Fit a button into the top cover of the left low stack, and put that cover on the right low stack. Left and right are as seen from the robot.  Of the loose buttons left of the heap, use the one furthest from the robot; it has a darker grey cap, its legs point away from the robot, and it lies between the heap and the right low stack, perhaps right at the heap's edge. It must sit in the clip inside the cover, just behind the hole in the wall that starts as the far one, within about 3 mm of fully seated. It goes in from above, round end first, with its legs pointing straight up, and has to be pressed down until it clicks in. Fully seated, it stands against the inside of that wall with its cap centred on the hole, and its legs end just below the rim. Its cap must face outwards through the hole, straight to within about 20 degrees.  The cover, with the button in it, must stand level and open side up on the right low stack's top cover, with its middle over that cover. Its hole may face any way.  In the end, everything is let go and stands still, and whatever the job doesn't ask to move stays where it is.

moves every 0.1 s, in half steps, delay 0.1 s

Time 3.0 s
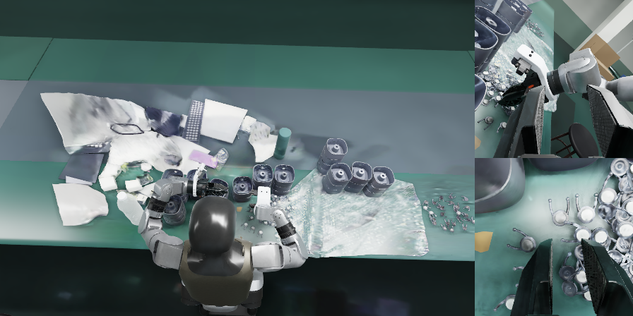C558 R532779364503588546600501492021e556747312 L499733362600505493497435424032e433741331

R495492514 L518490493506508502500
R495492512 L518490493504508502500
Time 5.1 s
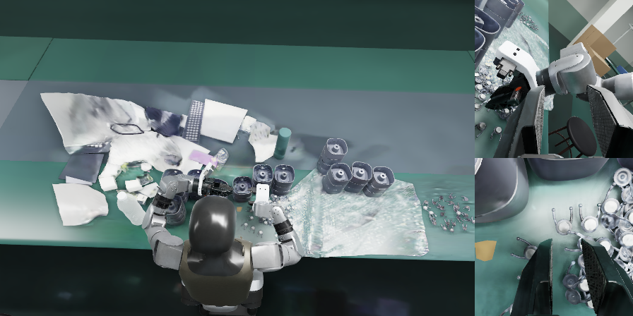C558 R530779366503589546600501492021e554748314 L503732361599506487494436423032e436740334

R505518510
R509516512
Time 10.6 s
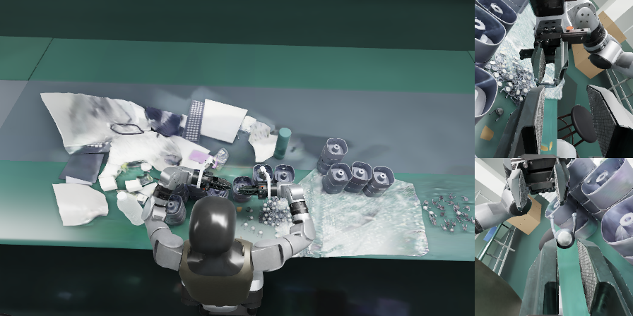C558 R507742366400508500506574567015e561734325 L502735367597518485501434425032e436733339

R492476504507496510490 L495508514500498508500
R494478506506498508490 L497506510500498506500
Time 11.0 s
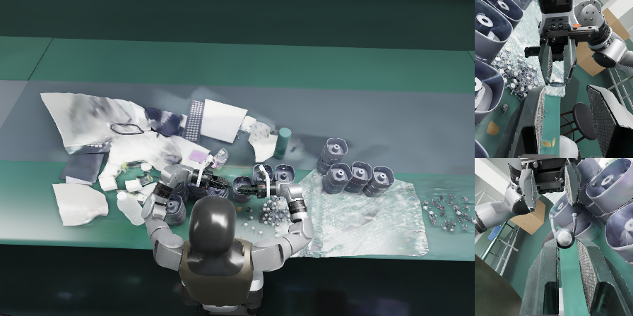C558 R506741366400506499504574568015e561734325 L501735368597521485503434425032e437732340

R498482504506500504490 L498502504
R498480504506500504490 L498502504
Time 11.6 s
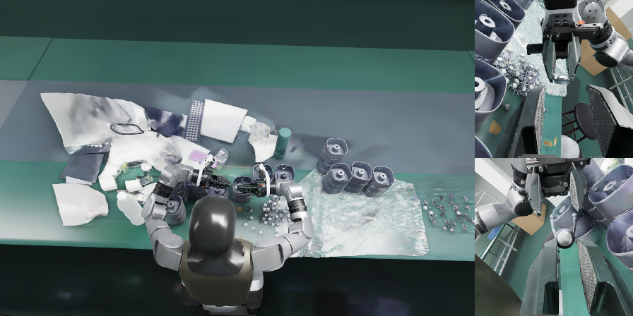C558 R506739366400504499502572570014e561734326 L501735369597522485503434425032e437731340

hold
hold
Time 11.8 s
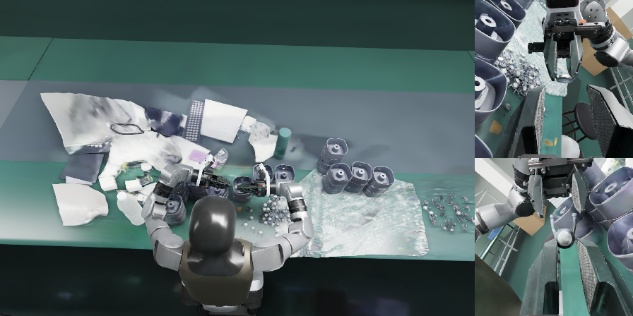C558 R506739366400504499502572570014e561734326 L501735369597522486504434425032e437731340

hold
hold
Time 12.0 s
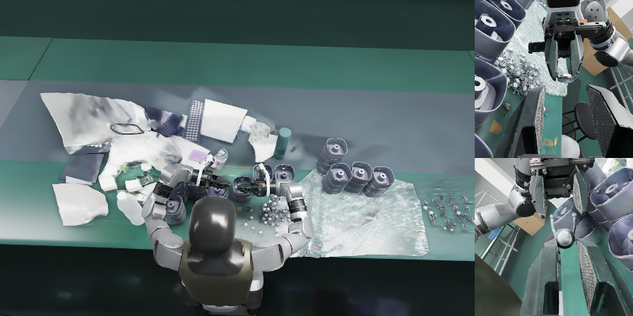C558 R506739366400504499502571570014e561734326 L501735369596522486504434425032e437731340

L506498500
L510498499
L514498499498502498500
L514496499
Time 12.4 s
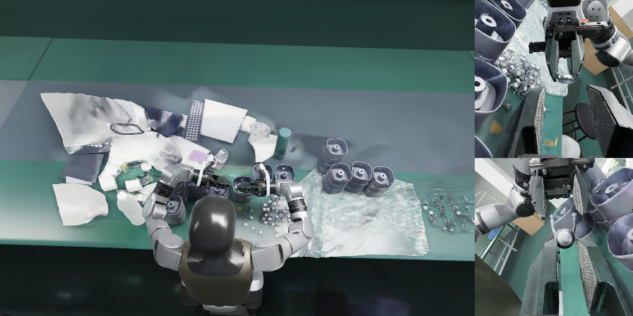C558 R506739366400504499502571570014e561734326 L502736369596522485504434425032e437731341

L514496499
L514498497
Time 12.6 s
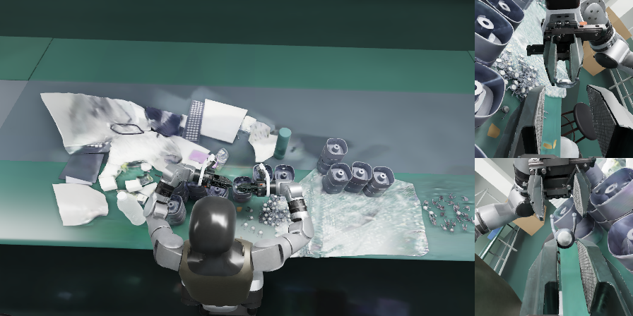C558 R506739366400504499502571570014e561734326 L503735369596521485503434425032e438731341

L510500497
L510498497
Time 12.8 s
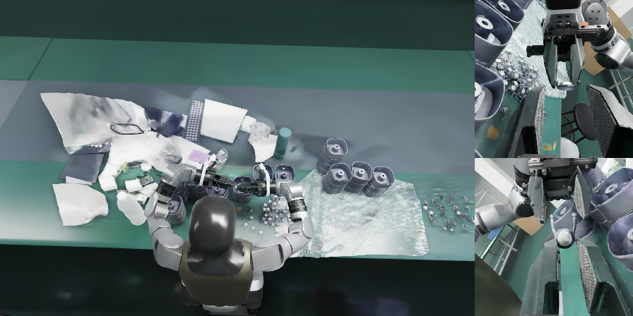C558 R506739366400504499502571570014e561734326 L504736369596522485504433426032e439731341

L510496497
L508494498
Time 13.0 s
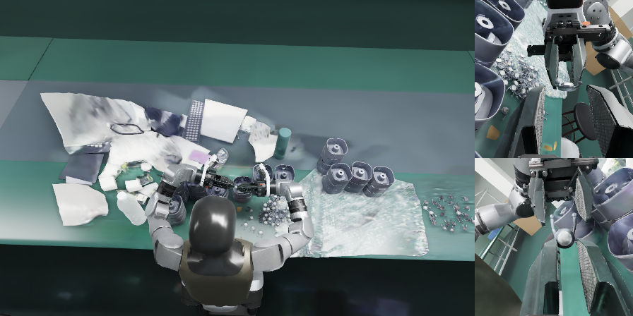C558 R506739366400504499502571570014e561734326 L504736369596522485504433426032e439732341

L504494498
L502494498500500498477
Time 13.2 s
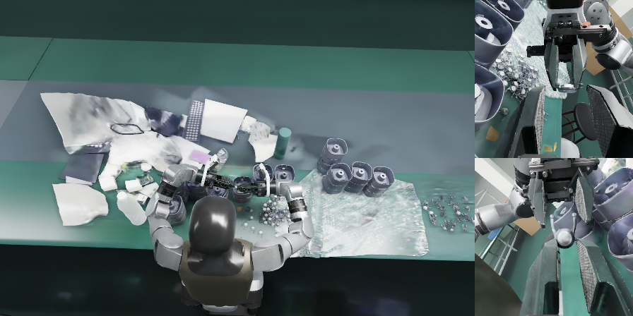C558 R506739366400504499502571570014e561734326 L505736369596523485504433425032e439732341

L502494498500500498477
L502494498500502496489
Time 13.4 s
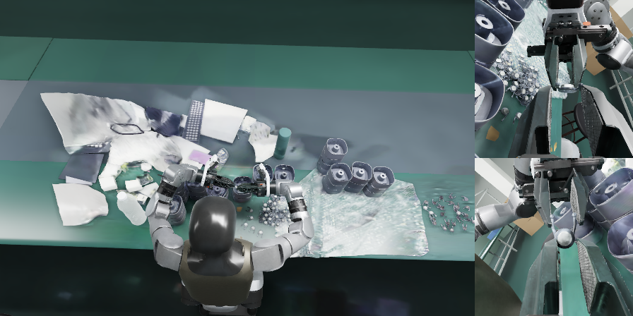C558 R506739366400504499502571570014e561734326 L505736369596523485504433426020e439732341

L502494498500502496491
L502494498500502496491
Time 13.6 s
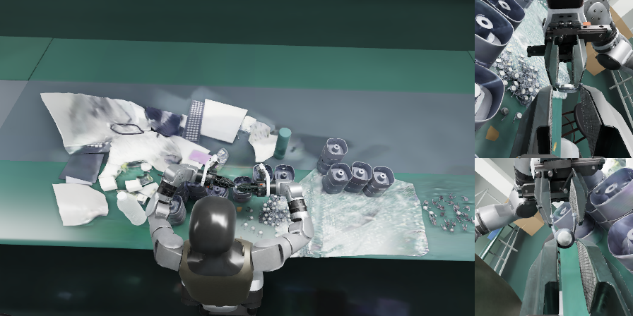C558 R506739366400504499502571570014e561734326 L505736369596522485504433426020e439732341

L502496498500502498491
L502496498
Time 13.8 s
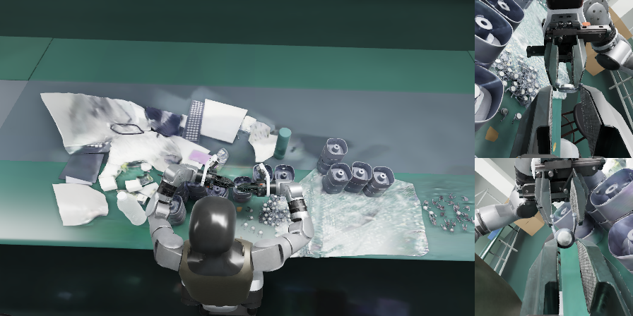C558 R506738366400504499502571570014e561734326 L505736369596522485504433426020e439732341

hold
hold
hold
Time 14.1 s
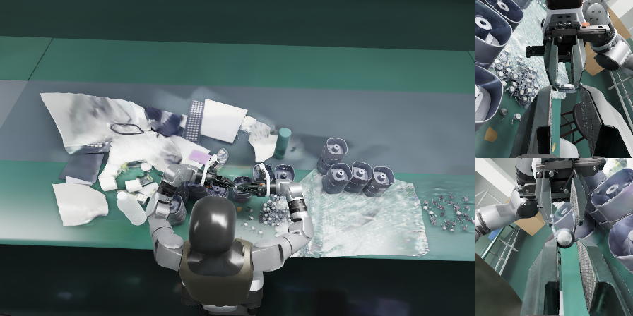C558 R506738366400503499501571570014e561734326 L505736369596522485503433426020e440732341

R500504502
hold
R500504502
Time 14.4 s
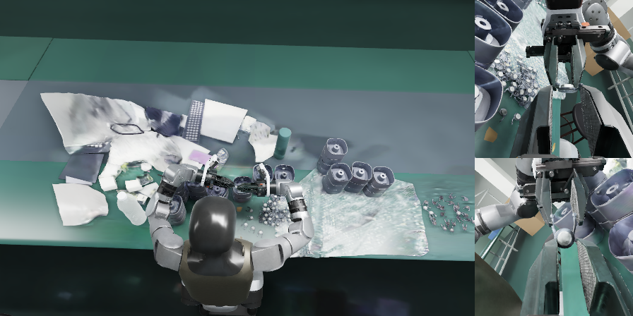C558 R506738366400503499501571570014e561734326 L505735369596522485503433426020e440732341

R498504500
hold
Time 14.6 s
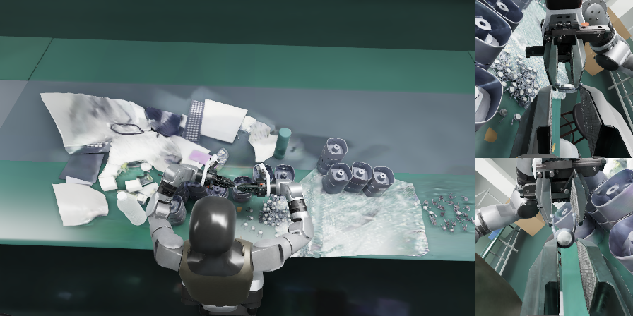C558 R506738366400503499501571570014e561734326 L505735369596522484503433426020e440732341

R498502500498500500517
R498502500498500500517
R498502500500500500513
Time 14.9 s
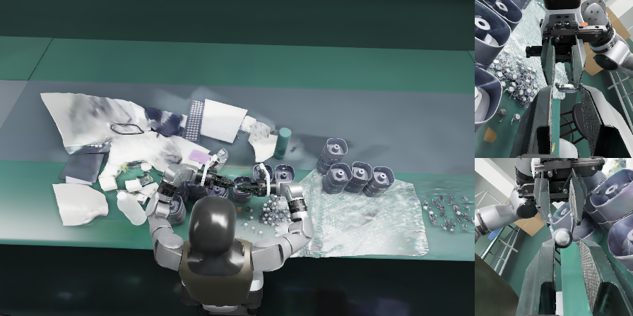C558 R506739367400504500503572570028e561734326 L505735369596521483502433426020e440732342

L500504502
L500504502
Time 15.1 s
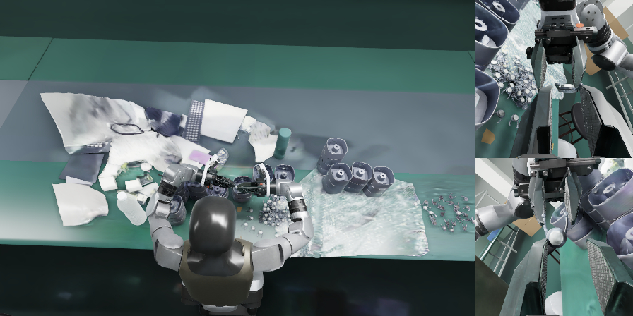C558 R506739367400504499502572570030e560734326 L505735369597520484501433425020e440732342

R502496500 L498506502
R502496500 L496506502
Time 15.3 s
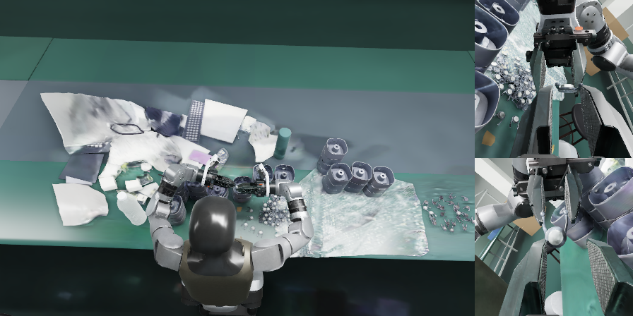C558 R506739367400504499502572570030e560734326 L505735369597520484501433425020e440732342

R514496499504500498500 L496506502
R526496501506500496500 L496504502
R534500504513502487500 L500514508500492508490
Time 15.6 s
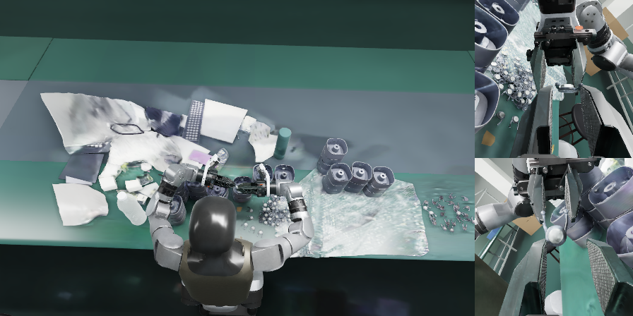C558 R507739366400505499503571570030e561733326 L505735369597520484501433425020e440732342

R535506508517502483500 L505524512503486514490
R521512509523502479500 L511536519507478520490
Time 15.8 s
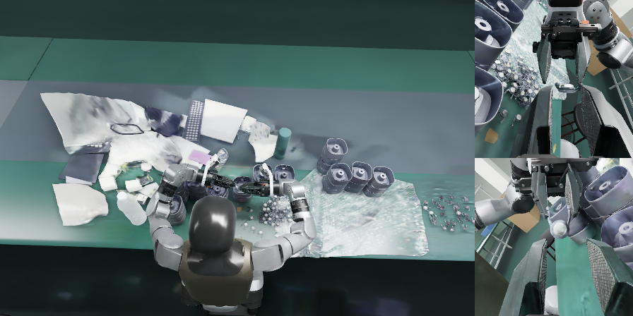C558 R511740367401511500507567574030e563732325 L506737370596525488508434425020e440732341

R507514512523502479500 L515542525509472526490
R497514514525502479500 L514544529512468529490
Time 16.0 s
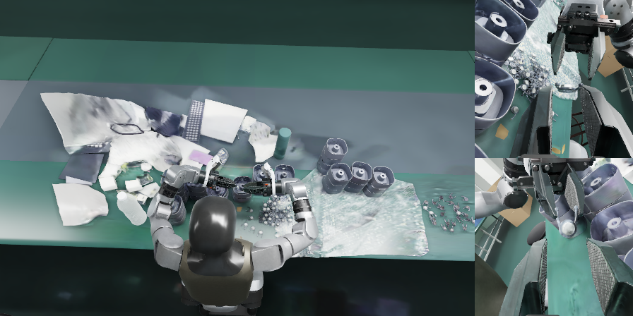C558 R512741367401515501510563577030e563731325 L507740371595531494515436424020e441734341

R493518514523504477500 L508542530512468529490
R491516517525504477500 L500538530512468531490e512514495
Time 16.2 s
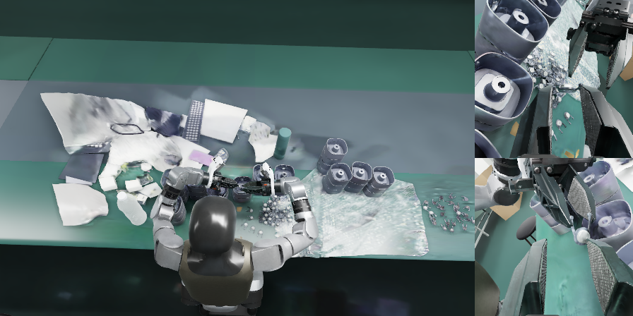C558 R511743369402521503515557581030e563731325 L508744374592540504528441424020e443736341

R489516515525504479500 L496534528512466531490e510510497
R489518517525504479500 L491530525512468529490
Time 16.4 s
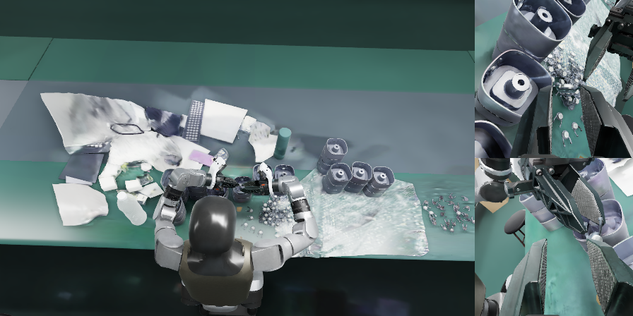C558 R510745370405529506520548585030e563731325 L508748378584550518546450427020e445737341

R489518517523504479500 L489528519514470529490
R489520515523504477500 L479524519514468529490
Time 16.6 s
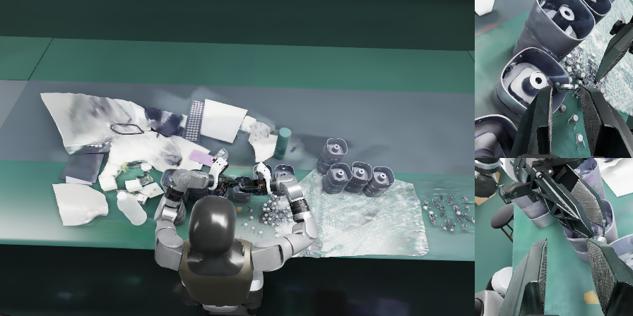C558 R509746371407535509524541588030e563731325 L507751380577557528557458429020e447739340

R489518515523502477500 L473518520514468531490
R487516515525502479500 L467514518514468531490e496502496
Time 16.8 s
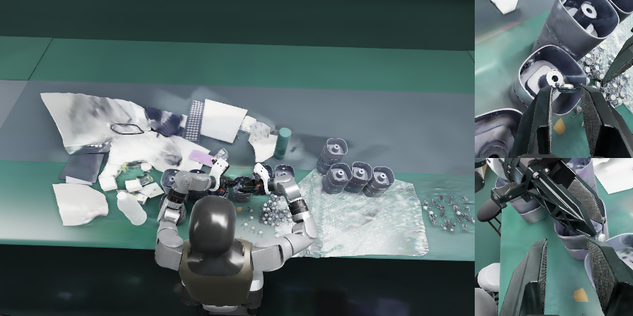C558 R508748372409540513527534590030e563731325 L505753382568563538567467434020e448740340

R487518517523504479500 L463512514514468531490e486498497
R487516517525504479500 L462514508514470529490
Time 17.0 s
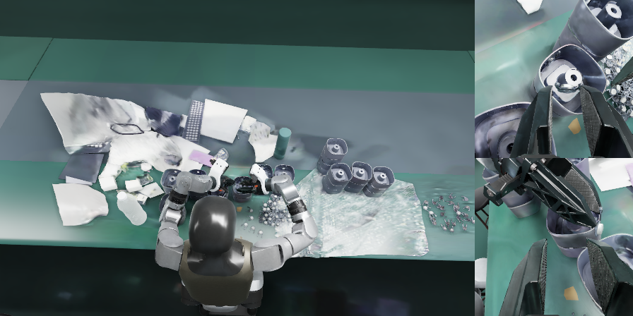C558 R507750373412545516530526592030e563731325 L500754384556567549578479441020e448740340

R489516517523502479500 L472510502513474525490
R493510512517502485500 L476510501509482518490
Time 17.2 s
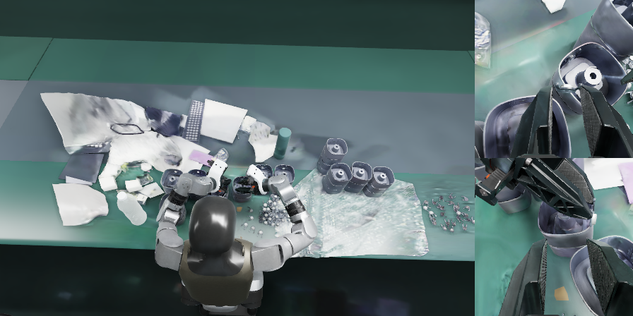C558 R506752374416550520532518593030e562732325 L497754385546569556584487447020e447740339

R493506512513502487500 L480508499507486514490
R495506510511502489500 L480510499507486514490
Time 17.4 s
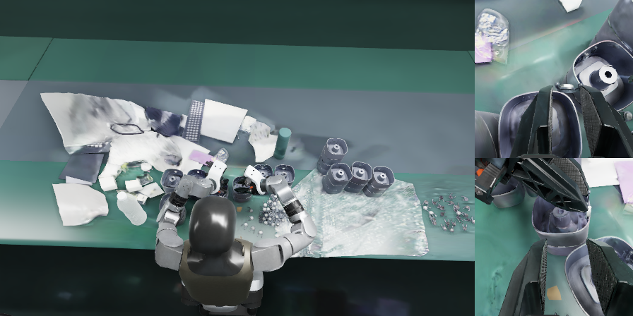C558 R505753375417552522533513593030e562732325 L496755385541569559586492450020e447741339

R495506510511502489500 L480508499507486514490
R496504508512502491500 L482508499505488512490e490500497
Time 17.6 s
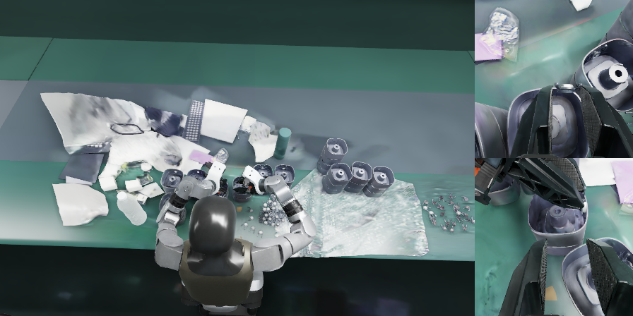C558 R505753376419554524534509594030e562732326 L493755385535569563589497454020e447741338

R496502508510500493500 L486508499505490510490e490498499
R498502506506500496500 L492508498502494506490
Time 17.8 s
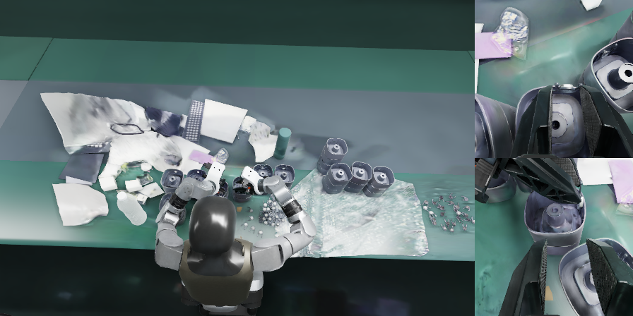C558 R505754376420555525534506594030e562732326 L491755386530570565590501457020e446741338

R498502506506502496500 L496504498502496504490
R498498508506502496500 L490506499502494506490
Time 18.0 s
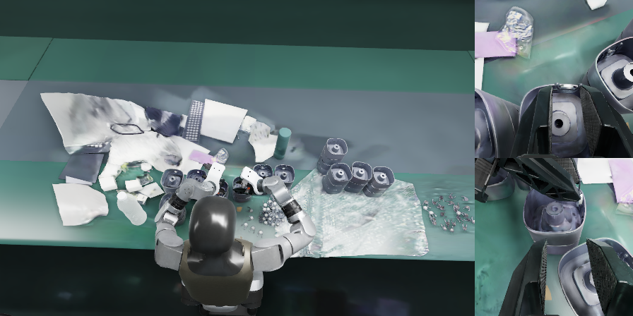C558 R504754376421555525534506594030e562732326 L492755386530569566591501458020e446741338

R496500506506500496500 L486508499502492508490
R498500506504500496500 L488508499502492508490
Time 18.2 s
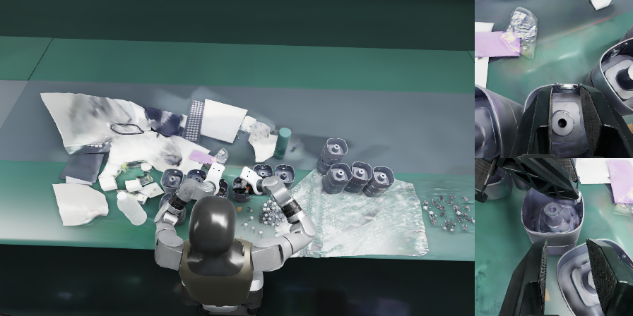C558 R504755376421556526534504594030e562732326 L491755386527569567591504460020e446741338

R498498506 L494506498500496504490
R500496506 L498506496
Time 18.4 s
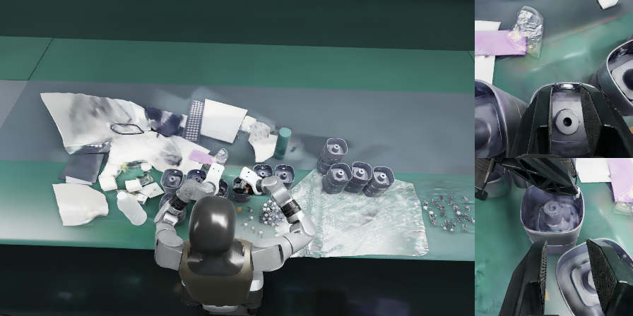C558 R504755377422557526534503594030e561732326 L489756386524569569592506462020e446741338

R500496504 L502506496
R500496504 L500506496
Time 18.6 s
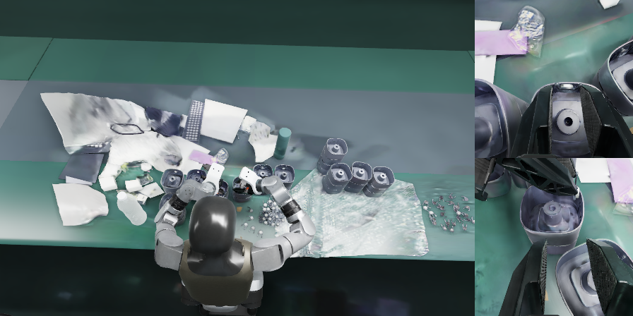C558 R504755377422557526534503594030e561732326 L489756386524569569592506462020e446741338

R500496504 L500506496
R500496504 L502504498
R500498504
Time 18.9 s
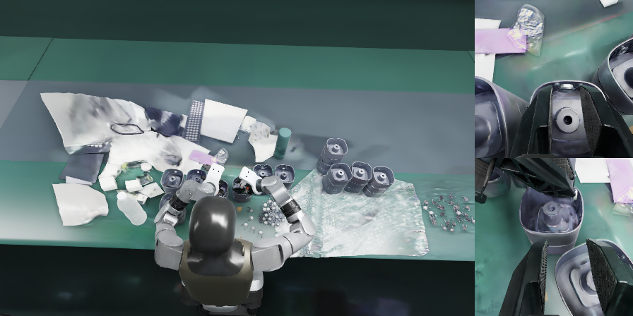C558 R504755377422557527534502594030e561732326 L489756386524569568592506462020e446742338

hold
hold
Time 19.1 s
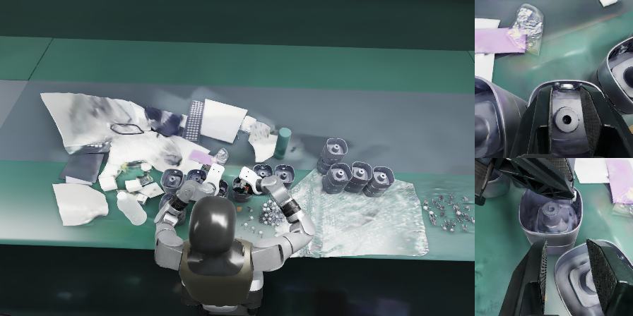C558 R504755377422557527534502594030e561732326 L490756385524569568592506462020e446742337

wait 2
L500504504500498496490
L502506508499494490490
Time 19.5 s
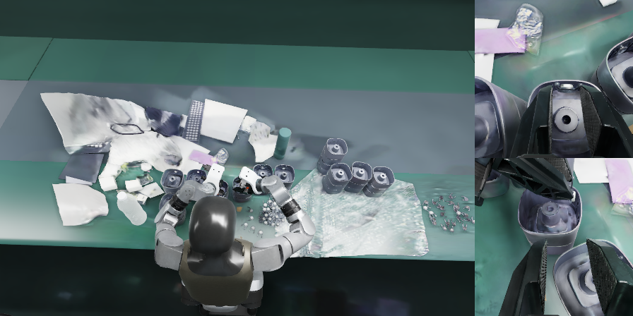C558 R504755377422557527534502594030e561732326 L490756385524569568592505462020e446742337

L501520510501494488490
L499528510501494490490
